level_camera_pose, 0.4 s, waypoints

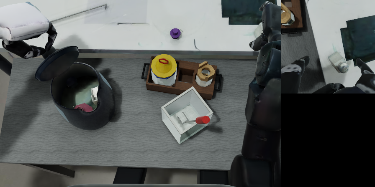R 213 745 399, -15 95 26, 26 -22 94, 78, tips -1 85 171, -5 179 178, -10 98 117, -31 99 119, -48 100 120. L -255 657 322, 4 99 -11, 77 4 63, 0, tips -7 119 155, -7 148 163, 8 110 110, 33 113 109, 41 115 111. Camera 849, -8 95 31, 100 8 0
R553686350485595526526478594078t500500500i500500500m500500500r500500500l500500500 L436664330504599489577504563000t500500500i500500500m500500500r500500500l500500500

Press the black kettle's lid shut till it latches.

R565688358471594520551497586084t500501500
